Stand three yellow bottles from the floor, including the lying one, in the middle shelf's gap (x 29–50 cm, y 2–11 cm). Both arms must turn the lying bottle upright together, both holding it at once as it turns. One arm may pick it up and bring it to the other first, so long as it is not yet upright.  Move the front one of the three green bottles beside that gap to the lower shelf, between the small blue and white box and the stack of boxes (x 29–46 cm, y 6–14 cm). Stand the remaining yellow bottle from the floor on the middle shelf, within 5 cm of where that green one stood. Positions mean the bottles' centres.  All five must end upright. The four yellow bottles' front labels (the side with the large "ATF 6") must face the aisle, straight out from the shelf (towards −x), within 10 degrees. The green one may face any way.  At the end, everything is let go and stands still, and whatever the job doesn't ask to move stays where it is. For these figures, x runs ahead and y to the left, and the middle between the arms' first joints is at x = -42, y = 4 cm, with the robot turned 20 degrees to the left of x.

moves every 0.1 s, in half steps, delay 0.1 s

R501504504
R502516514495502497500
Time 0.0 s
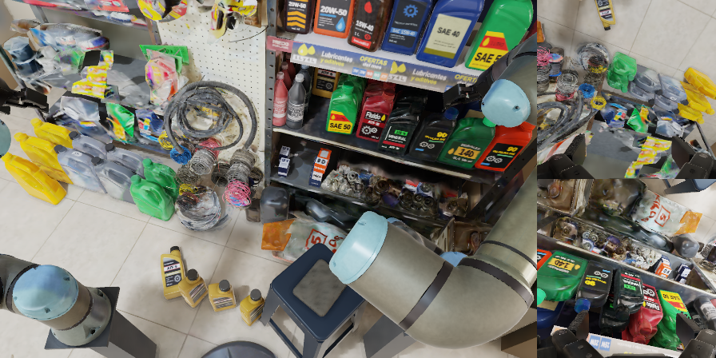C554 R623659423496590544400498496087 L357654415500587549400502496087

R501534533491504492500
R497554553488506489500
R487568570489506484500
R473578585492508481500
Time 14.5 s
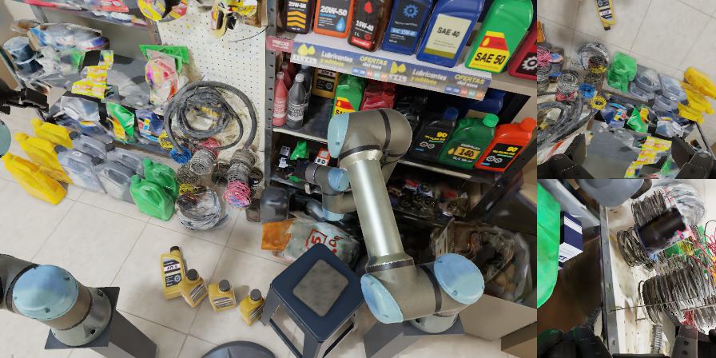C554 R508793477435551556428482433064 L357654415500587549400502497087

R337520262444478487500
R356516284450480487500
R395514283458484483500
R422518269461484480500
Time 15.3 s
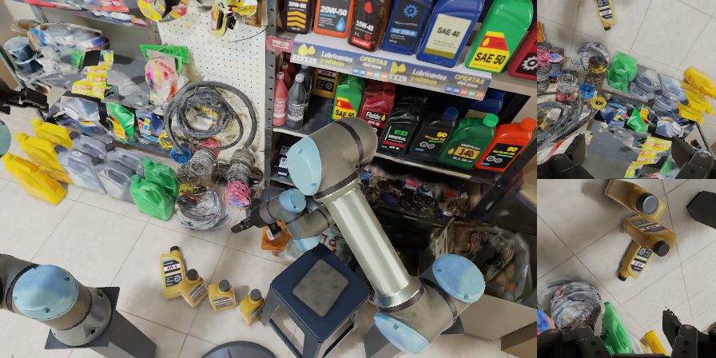C554 R472798407440579510436460434064 L357654415500587549400502497087

R498502480
hold
hold
hold
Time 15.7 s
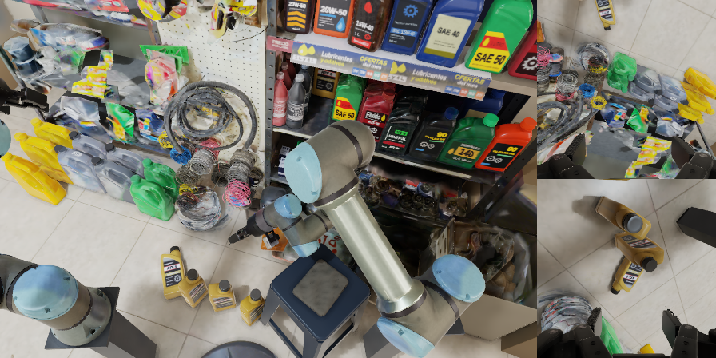C554 R471798401441581507436459434064 L357654415500587549400502497087

hold
R491514498501500496500
R464542498505498490500
R427578494511496482500
R392610481519496478500
R373628464526496474500
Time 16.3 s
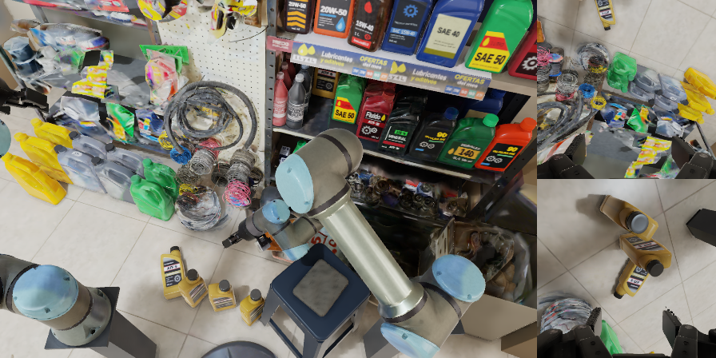C554 R463807400447584510435467432064 L357654415500587549400502497087

R363632444531496476500
R369622428531496478500
R383602420528496483500
R412576426526498488500
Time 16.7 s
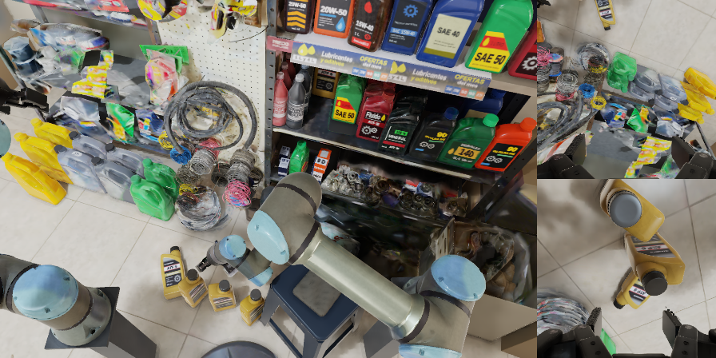C554 R439830390459588525433490426064 L357654415500587549400502497087

R445548447517498493500
R476522476508500498500
R494506493
hold
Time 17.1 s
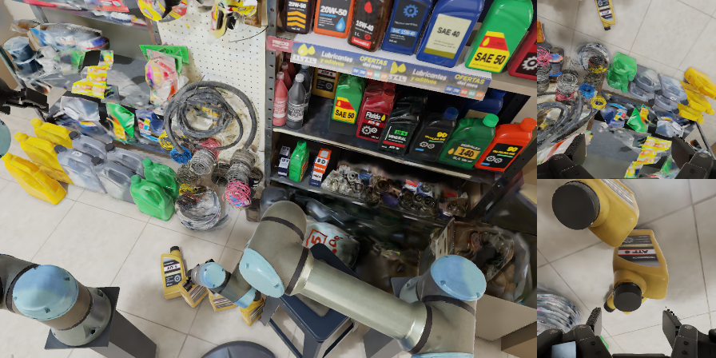C554 R430838381463587533434500425064 L357654415500587549400502497087

hold
hold
R492522509
R474568526500498500500
R462610542
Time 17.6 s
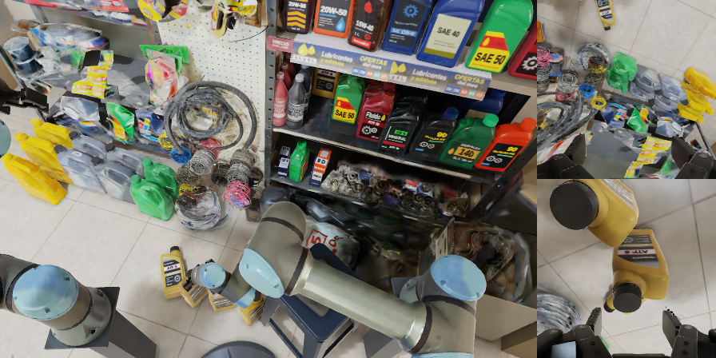C554 R429840382463587533434500425064 L357654415500587549400502497087

R468602541500496500500
R485556521
R496514507
hold
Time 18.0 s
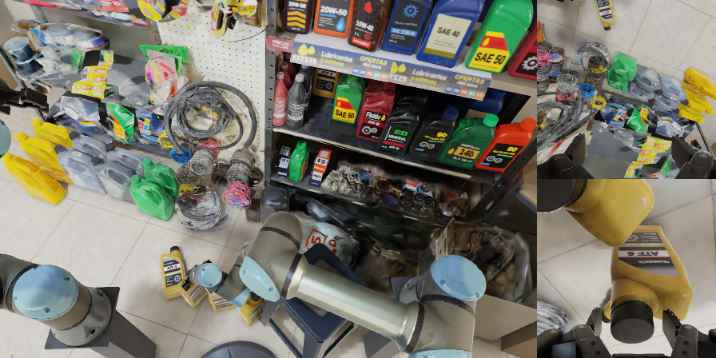C554 R424855388462587533435500424064 L357654414500587549400502497087

hold
hold
R498498501500502500460
R498498501500502500460
R498496501500502500460
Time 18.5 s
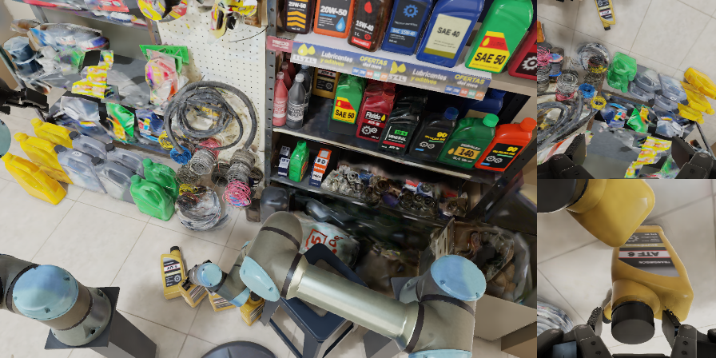C554 R424855388462587533435500424055 L357654414500587549400502497087

R498496499500500500460
R500496500500500500460
R498496501500500500460
R498492501500500500460
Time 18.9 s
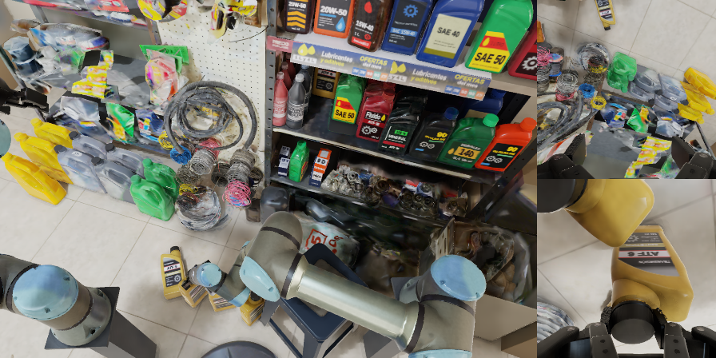C554 R424855388463587533434500425044 L357654414500587549400502497087

R498486501
R498474501
R498468501
R496464501
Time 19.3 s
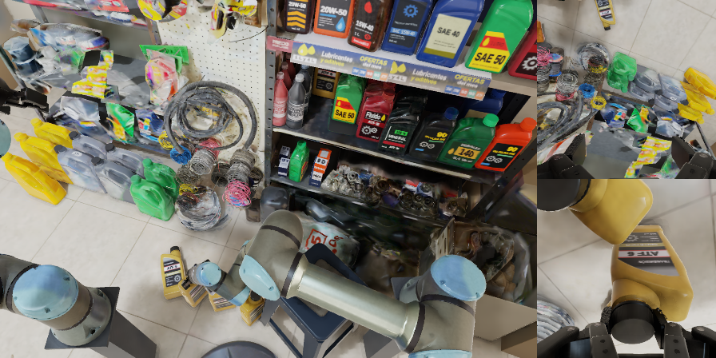C554 R424853388463587533434500425044 L357654414500587549400502497087

R498466501
R500474500
R500484500
R498494501
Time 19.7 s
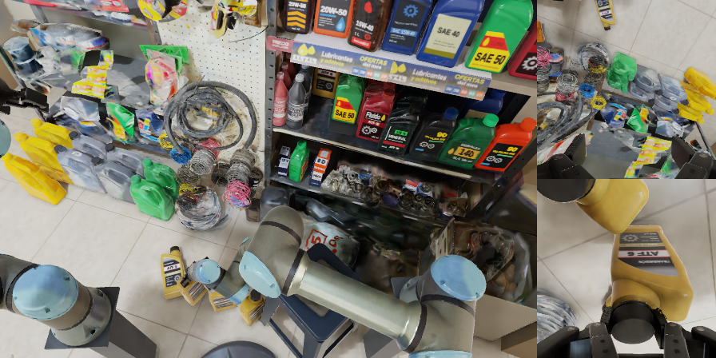C554 R424848388463587533434500425044 L357654414500587549400502497087

hold
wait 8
R505492503501502502490
R517472508502510501490
R537444514506520500490
